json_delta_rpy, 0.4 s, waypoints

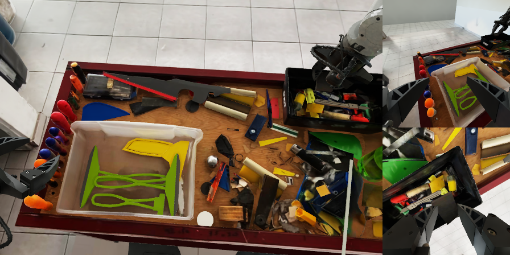R 549 -243 126, 12 4 -99, 50 86 10, 37. L 257 399 222, 72 -35 -60, -41 -91 3, 90. Camera 87 79 745, 42 4 -90, 8 -100 0

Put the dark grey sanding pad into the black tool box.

{"right": {"position": {"x": -7.6, "y": -27.0, "z": -0.1}, "rotation": {"roll": 0.6, "pitch": 0.5, "yaw": -3.1}, "grip": 0.34}}
